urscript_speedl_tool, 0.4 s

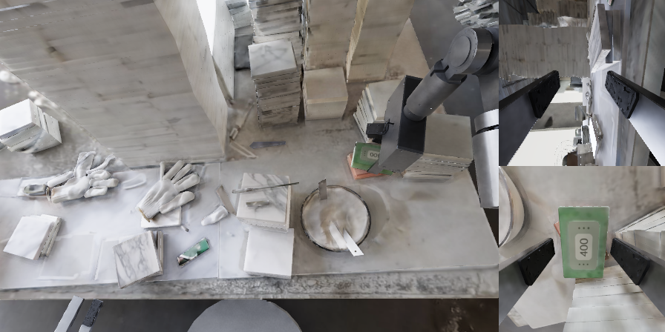R 206 630 318, -13 99 4, 30 0 95, 75. L -442 621 1, 25 7 97, -2 100 -7, 59. Camera 696, -13 89 44, 99 15 0

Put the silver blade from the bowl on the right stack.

speedl(in_tool([0.026, -0.159, -0.077, 0.01, -0.21, 0.63]), a=5) # right
rq_move(75) # right
speedl(in_tool([0.000, 0.000, 0.000, 0.00, 0.00, 0.00]), a=5) # left
rq_move(93) # left
